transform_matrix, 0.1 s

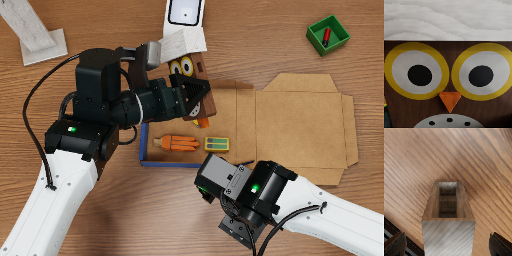R 135 -40 96, 0 -1 -100, 81 -59 1, 69. L 331 64 242, 43 -78 -46, -20 -58 79, 77. Camera 35 39 905, 32 3 -95, -1 -100 -4
right matrix: 0.586 0.810 0.002 0.135 0.810 -0.586 -0.008 -0.040 -0.005 0.006 -1.000 0.096; gripper: 0.069
left matrix: 0.880 -0.202 0.430 0.331 0.249 -0.576 -0.779 0.064 0.405 0.792 -0.456 0.242; gripper: 0.077

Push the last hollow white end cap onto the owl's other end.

right matrix: 0.593 0.805 0.003 0.135 0.805 -0.593 -0.005 -0.041 -0.002 0.006 -1.000 0.087; gripper: 0.070
left gripper: 0.056
